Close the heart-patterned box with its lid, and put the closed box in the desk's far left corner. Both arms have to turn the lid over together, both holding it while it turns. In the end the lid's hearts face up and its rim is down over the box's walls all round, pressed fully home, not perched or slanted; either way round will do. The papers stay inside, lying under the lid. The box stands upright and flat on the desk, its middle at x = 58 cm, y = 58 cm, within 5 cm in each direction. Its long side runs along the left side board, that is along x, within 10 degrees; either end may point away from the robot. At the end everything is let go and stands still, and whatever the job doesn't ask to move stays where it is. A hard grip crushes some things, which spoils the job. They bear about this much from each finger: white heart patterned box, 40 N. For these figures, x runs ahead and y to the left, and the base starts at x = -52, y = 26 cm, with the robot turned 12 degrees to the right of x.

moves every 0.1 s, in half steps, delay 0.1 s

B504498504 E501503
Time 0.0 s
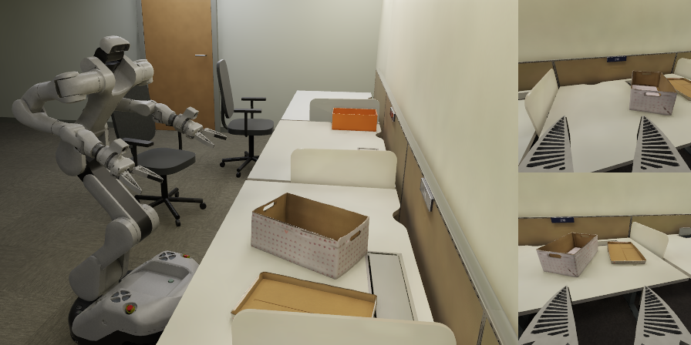C520 R400662662583541462458499409118e263605746 L455654785587533463460502408119e303605848 E500533

B508495507
B513492509
B516490509
B518488511
B519488511
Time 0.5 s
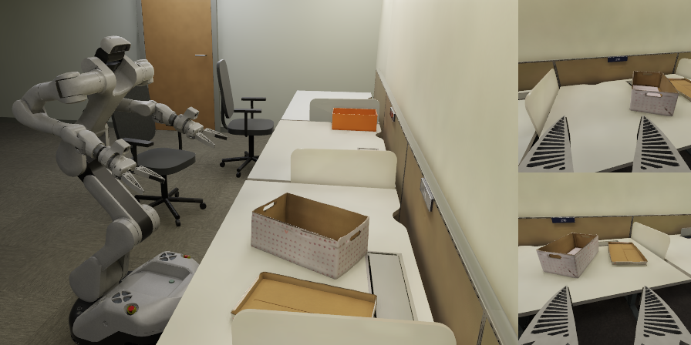C520 R403662661583541463460499409118e265605743 L456654784587533464461502408119e304605845 E500533

B519488512
B519488512
B519488512
B519488511
B519488511
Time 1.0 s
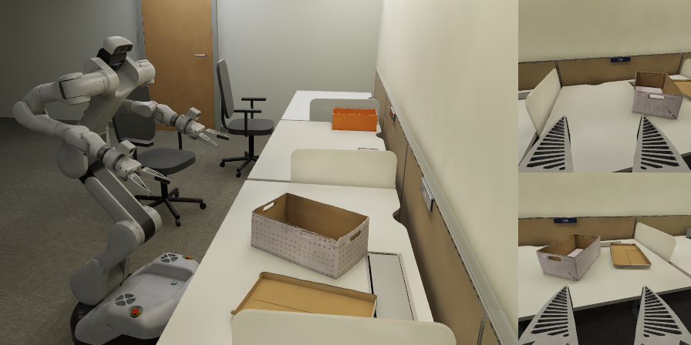C520 R409662658584541465462499407118e269605736 L459654783588533467464502407119e305605839 E500533

B519487511
B518487511
B518487512
B518488512
B519488512
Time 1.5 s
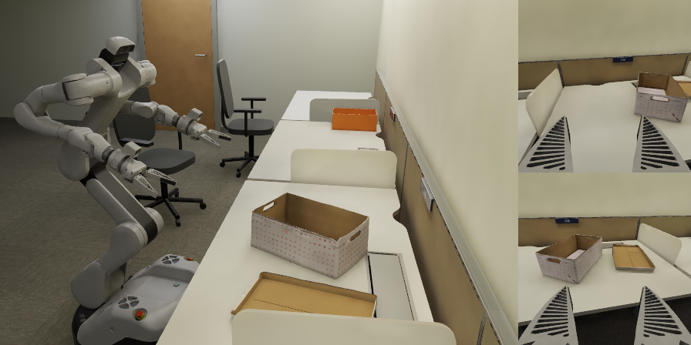C520 R416662654585541468465499406118e273605728 L462654781589533469467502406119e306605833 E500533

B519488511
B519488511
B519487511
B519487511
B519487512
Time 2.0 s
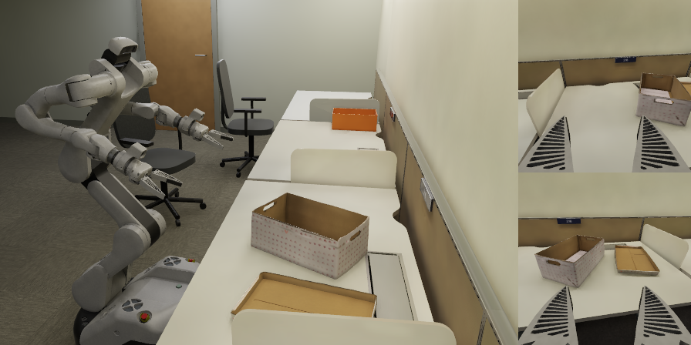C520 R423662651586541470468499405118e278605721 L465654779590533472470502405119e308605827 E500533

B518488511
B518488512
B518488511
B518488511
B519487511
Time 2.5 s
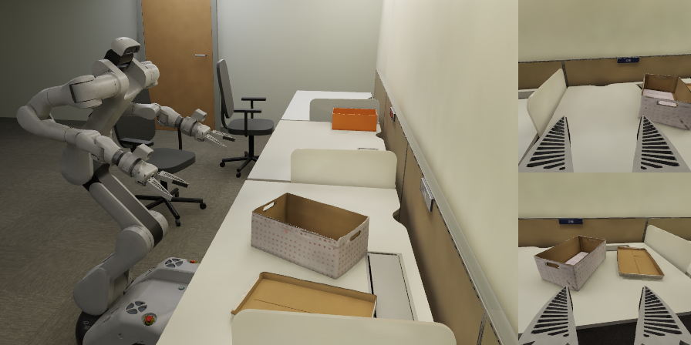C520 R429662649587541473470499405118e282605715 L468654778591533474472502404119e309605821 E500533

B519487512
B519487512
B519487512
B519488511
B519488511
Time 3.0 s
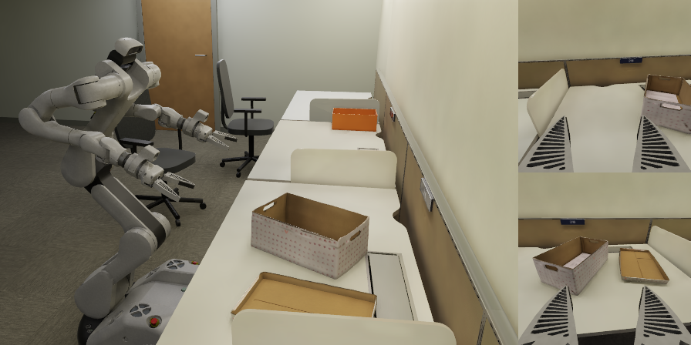C520 R436662646588541475473499404118e287605707 L471654776592533477475502403119e311605814 E500533

B518488511
B518488512
B518487512
B518487512
B519487511
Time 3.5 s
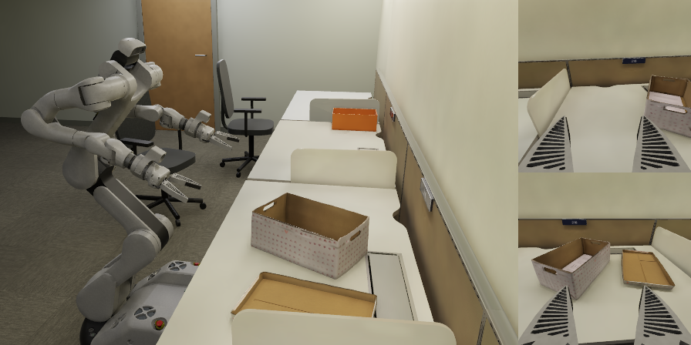C520 R443662644589541478476499403118e293605700 L474654775592533480478502402119e313605808 E500533

B519487511
B519488511
B519488511
B518488512
B518488512
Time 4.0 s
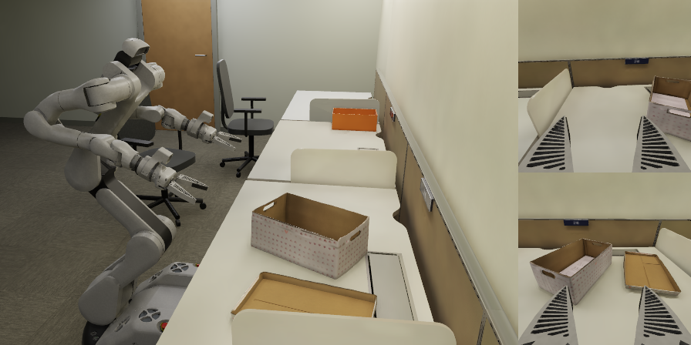C520 R450662641589541481479499402118e298605694 L477654773593533483481502402119e316605802 E500533

B518487512
B518487511
B518487511
B519487511
B519487511
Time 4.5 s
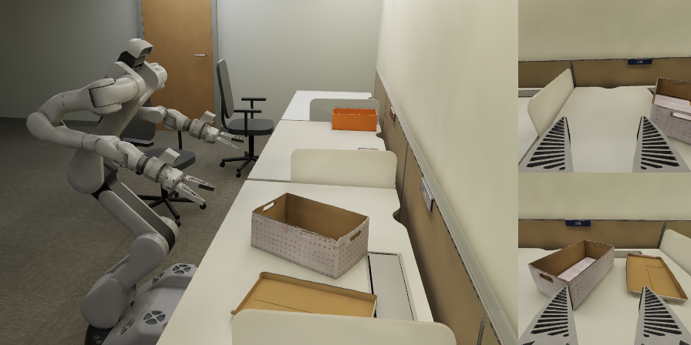C520 R457662639590541483482499402118e304605687 L480654772593533486484502401119e318605796 E500533

B519487511
B519488511
B518488512
B518488512
B518487512
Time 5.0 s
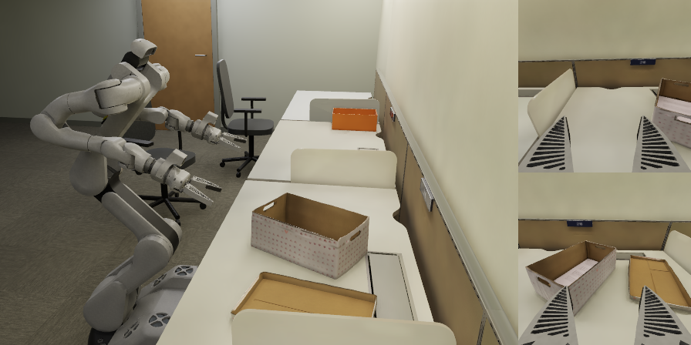C520 R464662638590541486485499401118e309605681 L484654771594533488487502401119e321605790 E500533

B518487511
B518487511
B518487511
B518487511
B518488512
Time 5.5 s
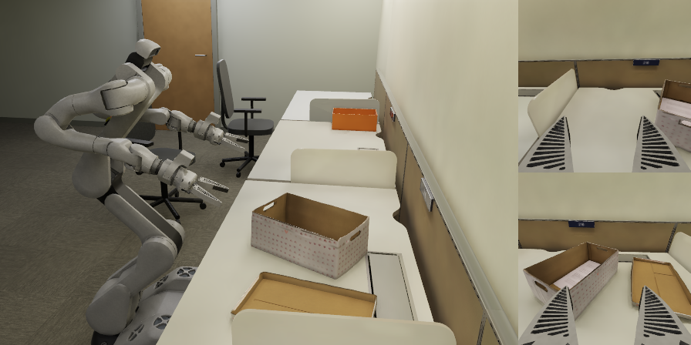C520 R471662636590541488487499401118e315605676 L487654770594533491489502401119e323605785 E500533

B519488512
B519488512
B519487511
B518487511
B518487511
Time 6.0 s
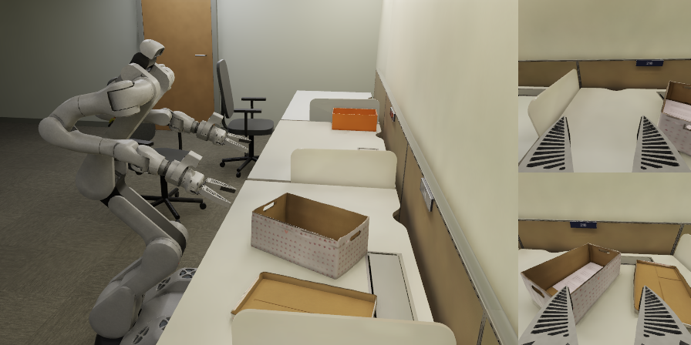C520 R479662635591541491491499400118e321605669 L490654769594533494493502400119e326605779 E500533

B518487511
B518487511
B518487511
B518487511
B518487512
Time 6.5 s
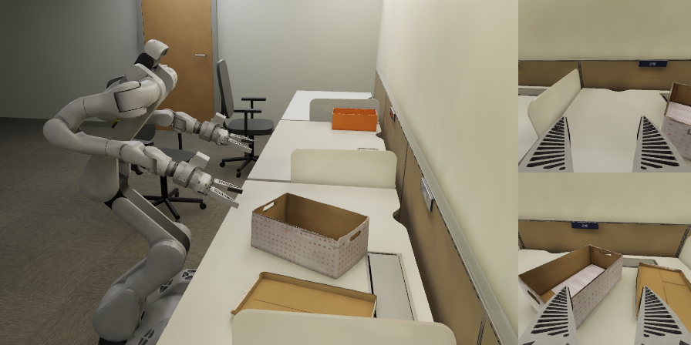C520 R486662634591541494493499400118e328605663 L493654768594533496495502400119e329605773 E500533

B518487512
B518488512
B518488512
B518488511
B518487511
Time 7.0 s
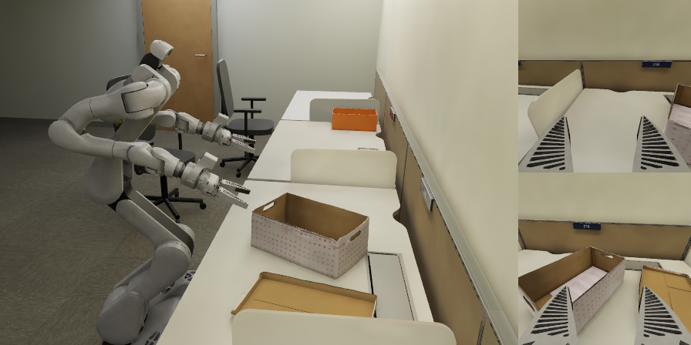C520 R493662633591541496496499400118e334605658 L497654767594533499498502400119e332605767 E500533

B518487511
B519487511
B519487511
B519487511
B518487512
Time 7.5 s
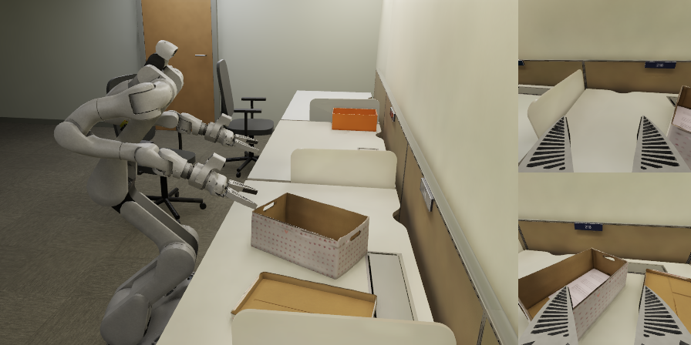C520 R500662632591541499499499400118e341605652 L500654766594533502501502400119e336605762 E500533

B518487512
B518487512
B514490508
B510493505
B506495502
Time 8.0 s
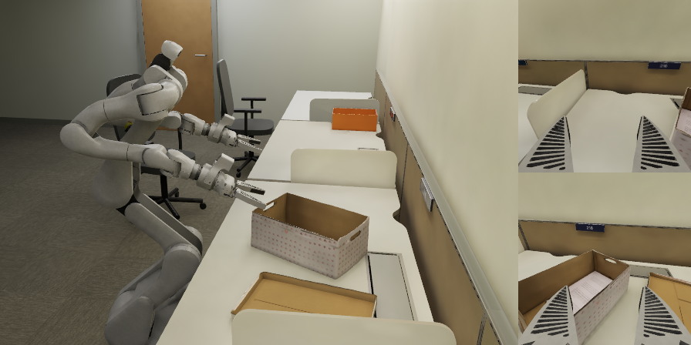C520 R507662631591541502502499400118e347605648 L503654766594533505504502400119e339605757 E500533

hold
hold
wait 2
R513504485500502500500 L513506481500506502500
R528508472500506502500 L524512463502510504500
R545514457502508504500 L542518437503518508490
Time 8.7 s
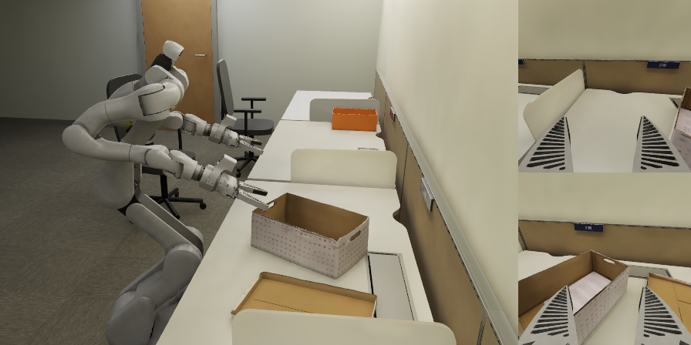C520 R510663629591542501501499400118e350609646 L506656763594534503502502400119e343608758 E500533

R558516442502512502500 L555520421503524510490
R570526434502514502500e577610483 L568520406503528510487
R577536425502516504500e594612478 L575522398503530510492
R581542425502516504500 L577522397505532510487
R581546427502518504500 L578524401505532510491
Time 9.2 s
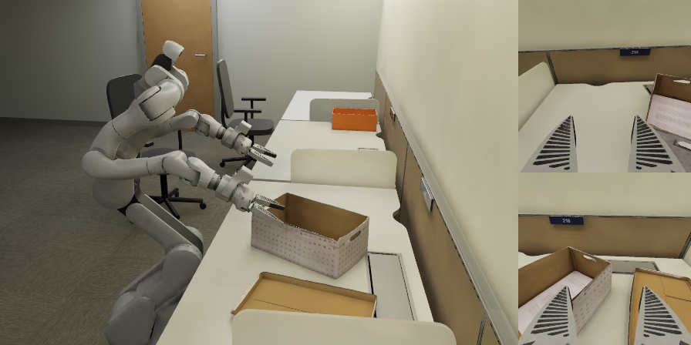C520 R524672613588546491489500401118e367632644 L519664740588545482479503402097e363631770 E500533

R577554429502520504489 L580522403505532510487
R575558431502520504489 L580522401505530510492
R566568432502518506474 L578522401505530510488
R562574436502518506479 L578522401503532510491
R554574445502518504476 L576518411503528508488
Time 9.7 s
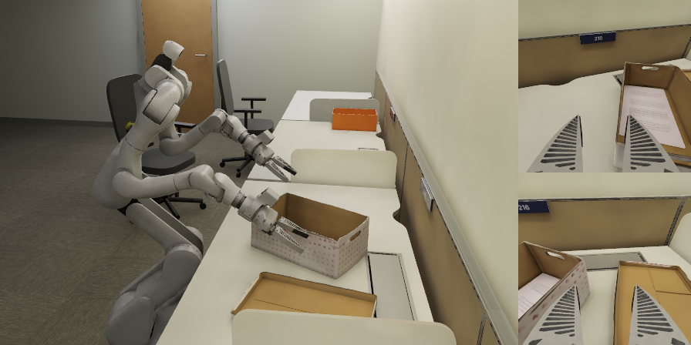C520 R541690595583552478473501404089e391648644 L537673713574555461452502412074e405648778 E500533

R547568453502516504485 L571516418505526508493
R536556466502512502484 L556512433503520508493
R528542474500510502492 L547508453502514506500
R515520485500506500500 L524502471500508502500
R508502497 L509496491
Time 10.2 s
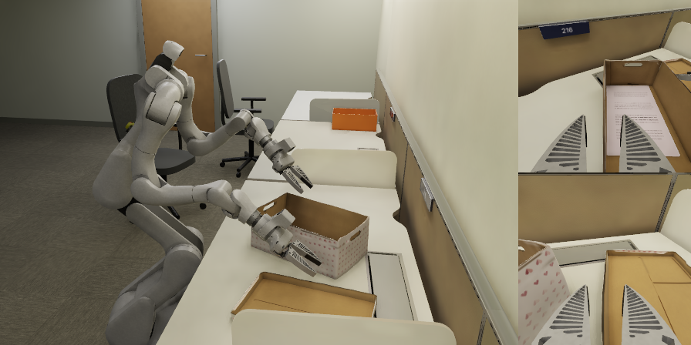C520 R549705586578555469463501407059e405652646 L550678696561561450437500422060e434647779 E500533

R502498498 L500496494
L500498494
L498498494
L498496494
L498498496
L500498496
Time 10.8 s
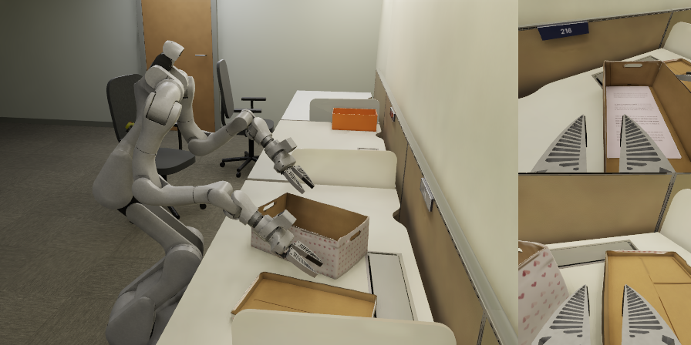C520 R550705586578555469462501407059e406652646 L551678695561561450436500423060e436647779 E500533

hold
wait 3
R514516497500500500495 L506518492500500500494
R526532494500500500495 L513534487500500500494
R522548493498500500486 L512552493502498500486
R514558495498498500486 L510564501502498500486
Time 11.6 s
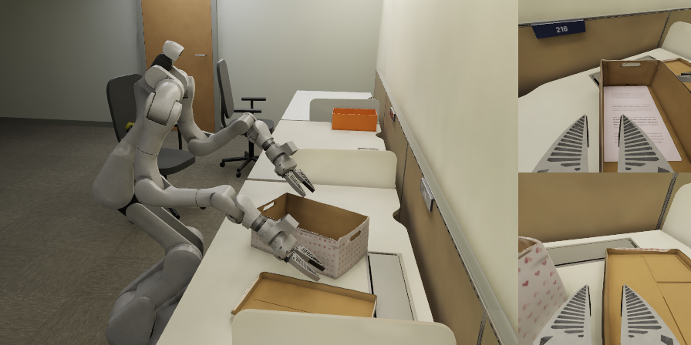C520 R552709585578555469462502408055e408653646 L551681692560561448435499424054e436647778 E500533

R508554503500498500486 L506558506502498500486
R506544504500498500489 L503550510502498500490
R505524508500498500486 L503530508502498500486
R503506508500498500486 L503514510502498500486
R504498506498500500486 L503502508502498498486
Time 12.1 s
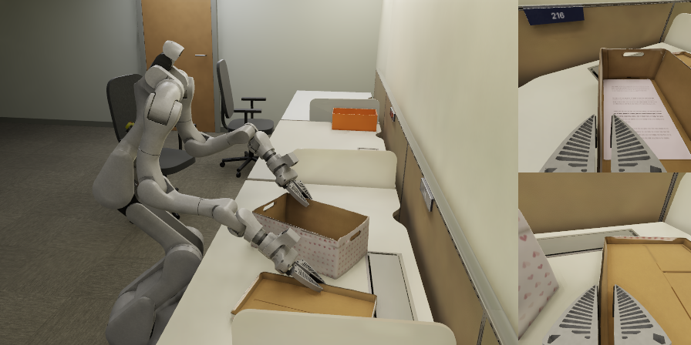C520 R553721584578555469462501407022e411653645 L552693691560561448436499424022e433648778 E500533

R504498506498500500488 L503502508502498498489
R504498506500500500491 L503502508502498500492
R502500504500498500495 L501502508
L502502506
L502502506
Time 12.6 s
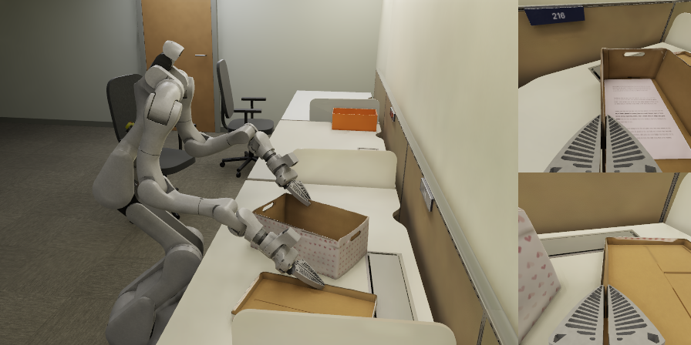C520 R554720584578554469462501407003e411653645 L553693692560561449436499423005e433648778 E500533

L502502504
L502500504500500500506
hold
hold
hold
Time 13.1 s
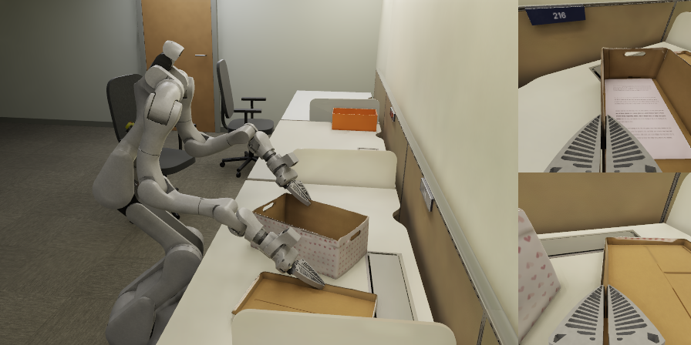C520 R554720584578554469463501407003e411653645 L553693692561561449436500423005e433648778 E500533

hold
hold
hold
hold
R500482500 L501500522500496500500
R500464500 L501500544500492500500
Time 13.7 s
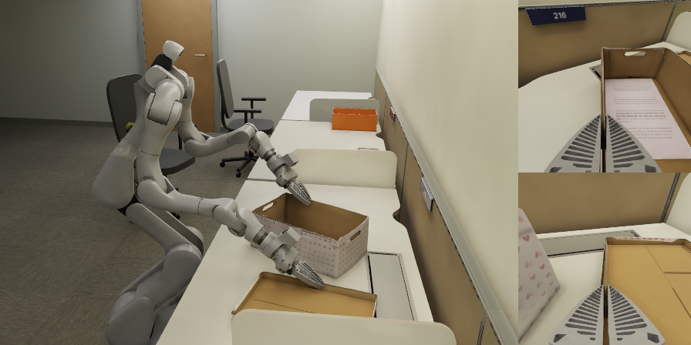C520 R554720585578554469463501407003e411653645 L553693694561561450436500423005e432648778 E500533

R500440498 L499500572500488500500
R498428494 L498502590500486500500
R500416496 L496502600500484500500
R502408500 L496500602498484500500
R513402517498504500497 L495500604498486500500
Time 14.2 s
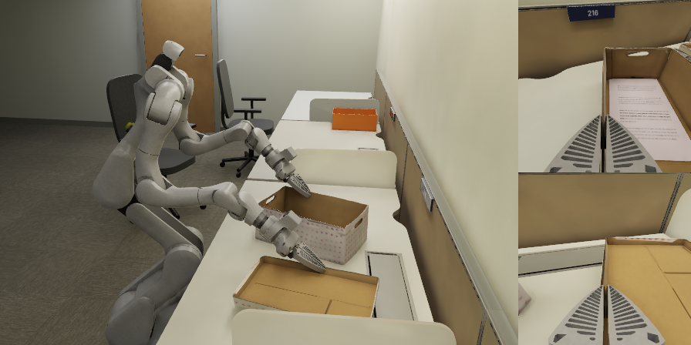C520 R554704587578555470464501407003e411653645 L555693717567561459448501415005e423647783 E500533

R522396529498506498497 L498500602498486500500
R531398548498504496497 L500500602498486500500
R533400548498504496497 L500500602498486500500
R537408556498506496497 L500502602500486500500
R540410561496506494497 L502500602500488500500
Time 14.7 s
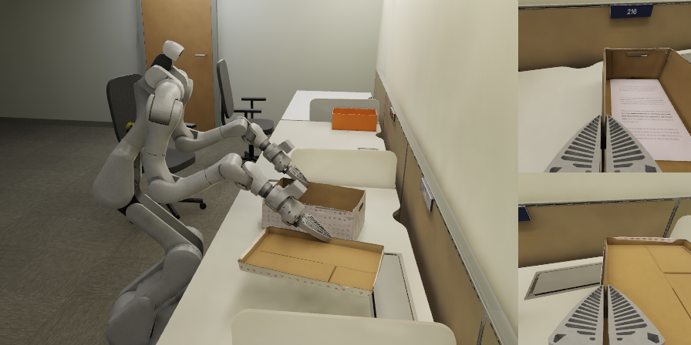C520 R560681598578554468461500408003e419653652 L556693747573561469461500408005e414644789 E500533

R542416567498506494497e552490537 L501500604498488500500
R542422565498508494497e552486539 L503500608498488500500
R546428571496508494497 L501500604498490500500
R545434573496508494497 L503500606500490500500
R547442579499510492497 L505500607500490500500
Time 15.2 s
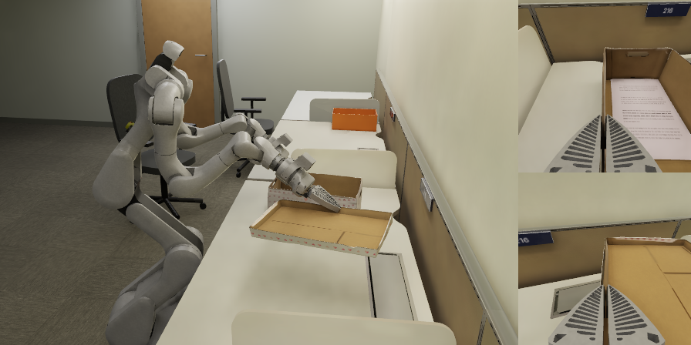C520 R569664615578550463457500410003e429650662 L556693774575561477471500404005e409641794 E500533

R549444579499510492497 L505498609500490500500
R549452583497510492497e535472542 L507498611500492500500
R551454583497512490497e534472538 L509498609498494498500
R547464577497510492497 L509498605500494498500
R542470569497508492497 L510498599
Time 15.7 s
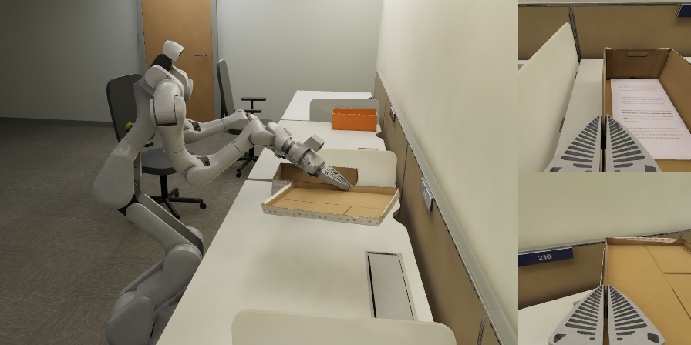C520 R582652640578543455450500414003e438642675 L557693806577561484480500402005e410635801 E500533

R533476554498508494497 L509498577500498500500
R527482542498506494497 L508496561
R517484521 L504496528
R506488502 L503496510
R500490494 L504496496
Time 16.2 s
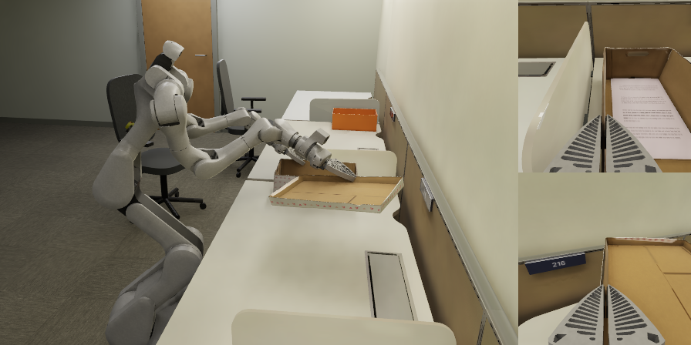C520 R588650651578540451447501415003e442638680 L558693822577562485482500402005e414631805 E500533

R500490494 L504496496
R500494496 L502496496
R500496498 L502496496
L502496496
L502498496
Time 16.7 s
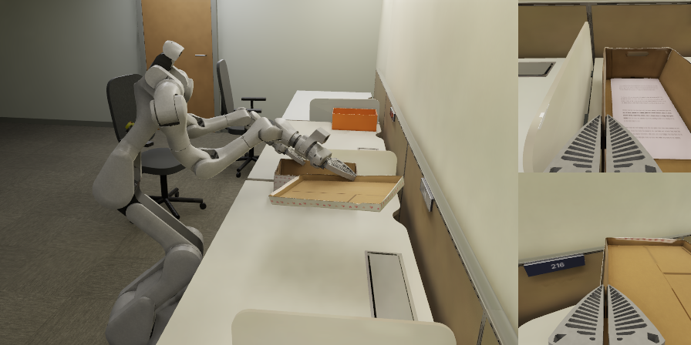C520 R588649651578539451446501416003e443637681 L559693822577562485481500402005e414631805 E500533

L502498496
L500498496
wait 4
L500502500500498500523
L500502500500498500523
L498502502500498500514
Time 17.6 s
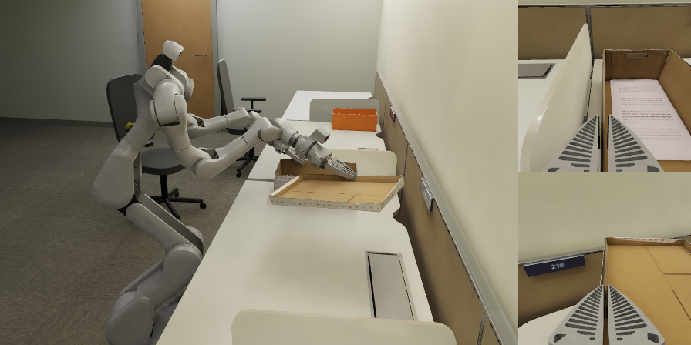C520 R588649651578539451446501416003e443637681 L559692821578561485481500402019e413631805 E500533

L498502504
hold
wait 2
L490480503
L480460505
L468438502
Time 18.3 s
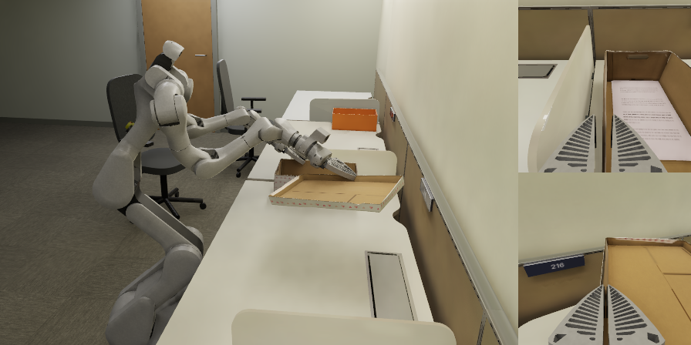C520 R588649651578539451446501416003e443637681 L558689822578561486483500402027e412631805 E500533

L460424501
L466430462492504503508
L477442420484504505508
L481456393478504505508
L480464378474504502506
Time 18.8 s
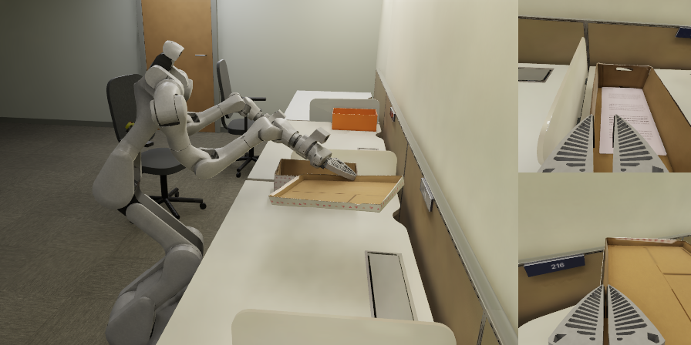C520 R588649651578539451446501416003e443637681 L551674815577561482482494402033e407628807 E500533

L478474374472504502507
L480478372470502504505
L480482372470502504506
L480482370468504502505e485512483
L476490378470502504507
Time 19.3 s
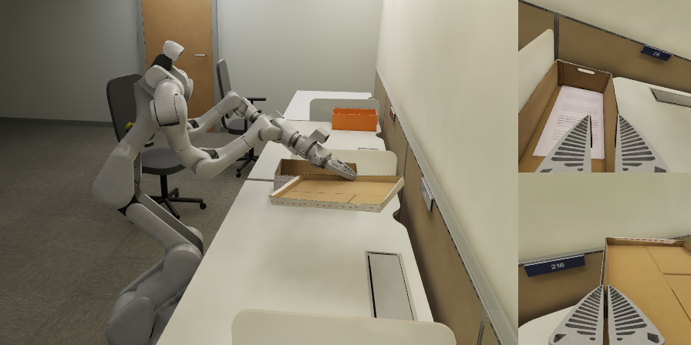C520 R588649651578539451446501416003e443637681 L545666779574555462478465409042e407638798 E500533

L472498382470502506506
L470502380466504506505
L470504374464504506500
L466502374460504505500
L462500373453504507500e461518453
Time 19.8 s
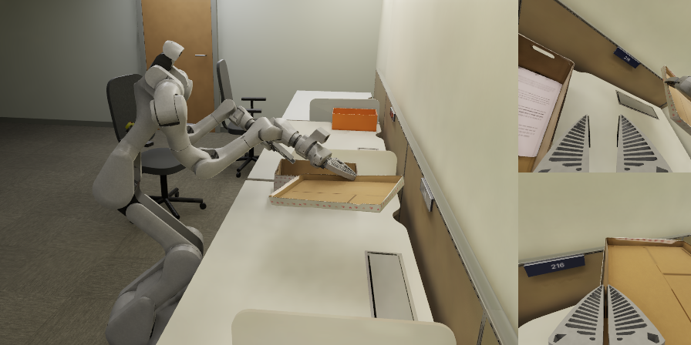C520 R588649651578539451446501416003e443637681 L538665747570543444478438424049e402643789 E500533

L462500373449504507500e454506465
L463506387449502509500
L461500383447504509500
L464498381449504507500e462502469
L468500382453502507500e468498474
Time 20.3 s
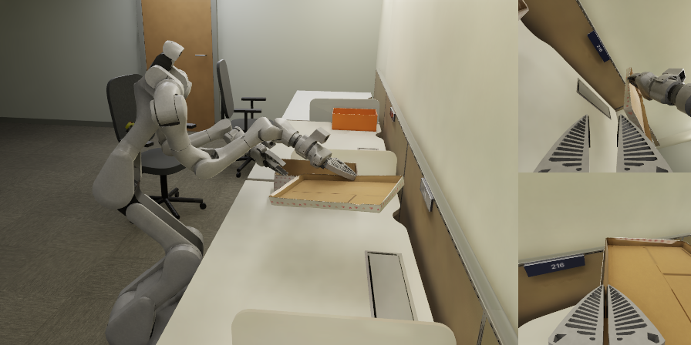C520 R588649651578539451446501416003e443637681 L527663713564518426479411461049e393647777 E500533

L469504388457502507500
L481496385462502506514
L491494383468500504514
L505488390472500504519
L513486399476500504514
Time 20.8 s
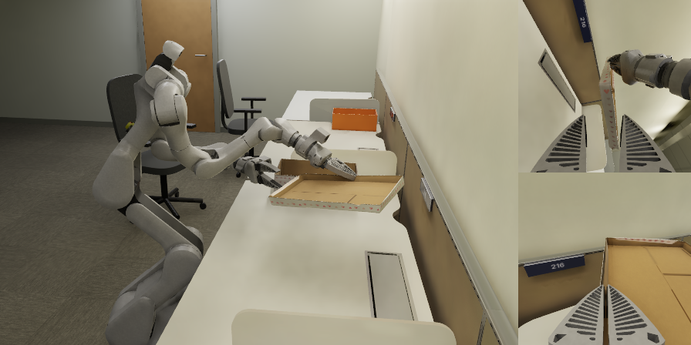C520 R588649651578539451446501416003e443637681 L521662681561494421483402495064e390649765 E500533

L517486421484498501513
L518488441488498499508
L512494471494498500500
L507498492
L504500500
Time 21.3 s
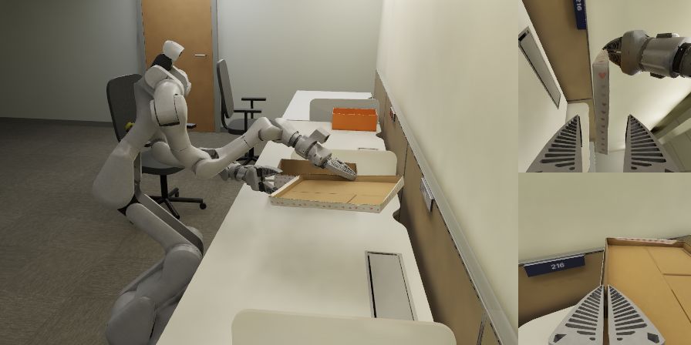C520 R588649651578539451446501416003e443637681 L522659665561485422485401507079e393651756 E500533

L504502500
L504502500
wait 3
L513500487500502500495
L528500476500502498495
L536498466500502498487
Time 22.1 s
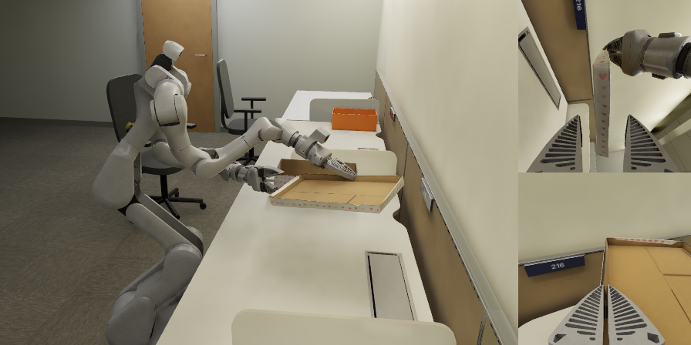C520 R588648651578539451446501416003e443637681 L524660663561486422485401506075e395652755 E500533

L538492464500502500490
L532492466500500500487
L526490470500500500492
L515496485500500500460e518502503
L506498496500500500460e509502511
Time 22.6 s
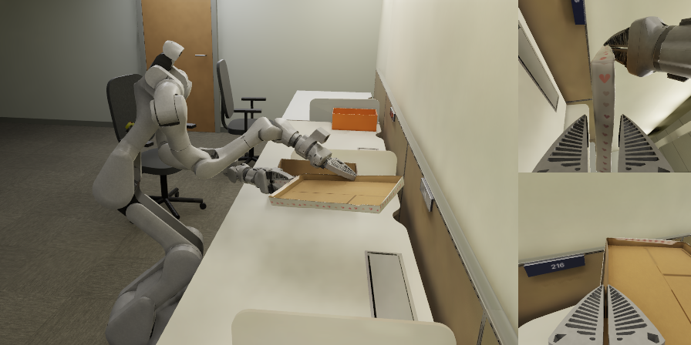C520 R588648651578539451446501416003e443637681 L532658655560486421484401506045e403654751 E500533

L502500504500500500465
L502500504500500500467
L502500502498500500467
L502500502498498500467
hold
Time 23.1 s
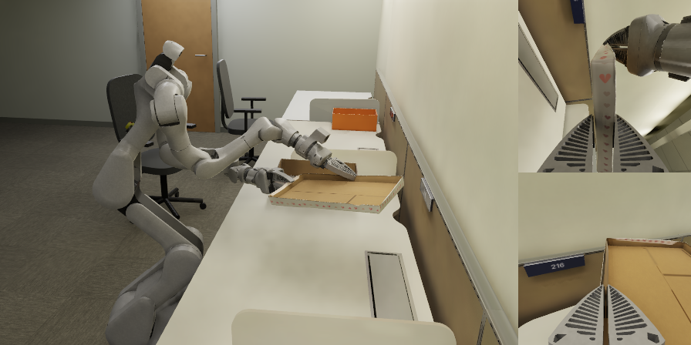C520 R588648651578539451446501416003e443637681 L532658655560486421484401506033e404654753 E500533

hold
hold
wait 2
R500490502506500494497 L504500504506498494490
R500480504511498489497 L508500507511498489490
R498466506519496481497 L510500507519496479490
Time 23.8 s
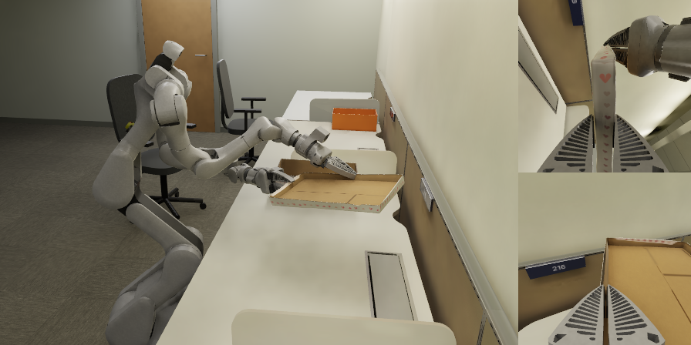C520 R588647651579538452446505416003e442638680 L533658655561486422482402504033e404654753 E500533

R497456508526494474497 L512500507526494474490
R493452508526492472497 L509498509528492474490
R490452505526490474497 L507496508528492474490
R486454505528490474497e462530464 L507496508528492474490
R486456501528492474497e465532456 L507496508528492474490
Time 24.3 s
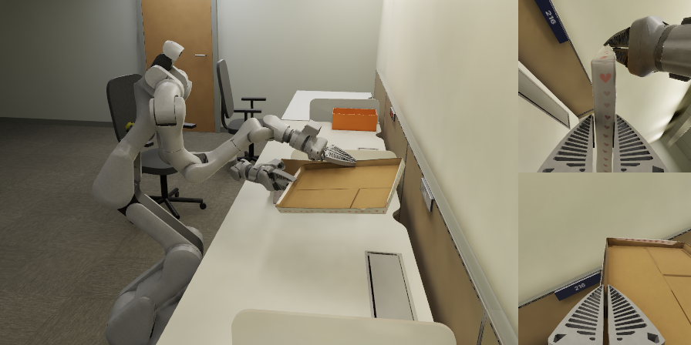C520 R588634653589528465457535417003e433641678 L536657658563489423460410480033e404654757 E500533

R482456497526492474497 L505492508528492474490
R480456499526490474497 L503490508528492474490
R478462493528490476497 L502492506528490476490
R478464493528488476497e463526450 L502490506528490476490
R477464490528488476497e466528438 L500488506528490476490
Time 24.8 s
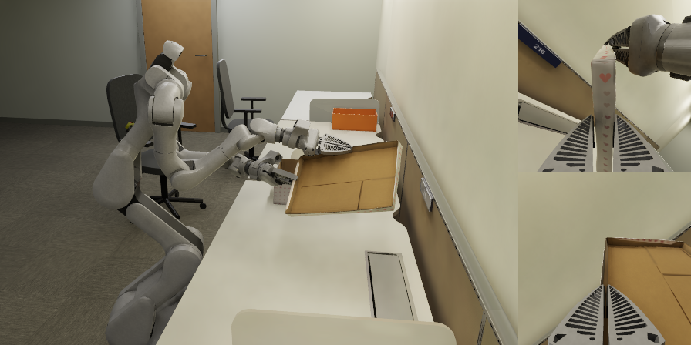C520 R584621654597513479476564427003e423646671 L538655661568493427444430455033e402653761 E500533

R477464488525490478497 L500486506527490478490
R475464486525490478497 L498484506527490478490
R475466484528488476497e461512459 L498484506529490478490
R473468482527488478497e463512454 L498484504529490478490
R473468482525488478497 L498482504527490478490
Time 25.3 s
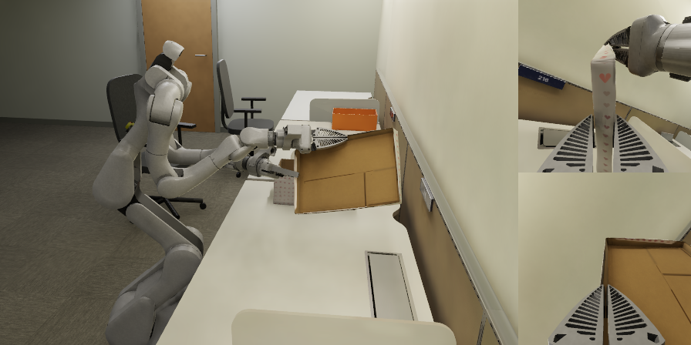C520 R578611652599495491499583445003e415650660 L540651664575496434438458433033e400652764 E500533

R473470484527488478497 L496480506527488478490
R475474482529486480497 L495482508529488478490
R475476480529486480497e474502474 L495480508529488480490
R475476480527488480497e476502472 L495478508529488480490
R477480480527488480497 L495480508529488482490
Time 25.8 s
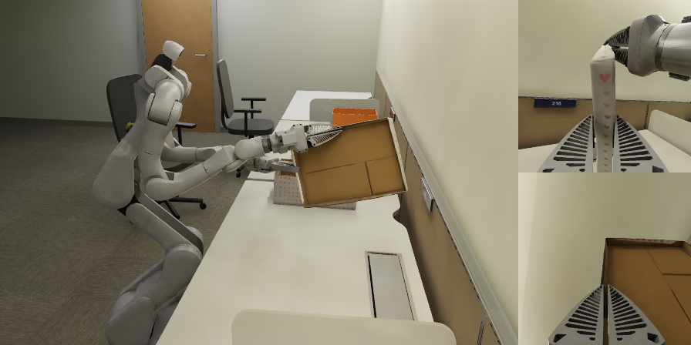C520 R573602649597478499521592467003e408651656 L540646667581496441441487420033e399652766 E500533

R477482479529488480497 L495478510531488482490
R479486479529488482497 L495478510531488482490
R481488479529488482497 L495478510531488482490
R481488481529486482497e497502486 L495478510531488482490
R483490481529486482497e501504484 L497476512531488482490
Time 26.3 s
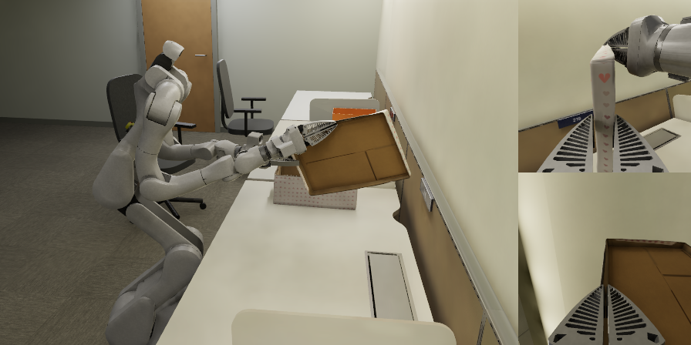C520 R567596645591459502541591496003e405651654 L540638671587495451453520414033e400651768 E500533

R485490483529488482497 L497474514531488484490
R487490485529488482497 L497472516533488484490e506502498
R489488487531486482497 L499468516533488484490
R489490489531486482497 L497468516531488484490
R489490491531488480497 L497466518531488484490
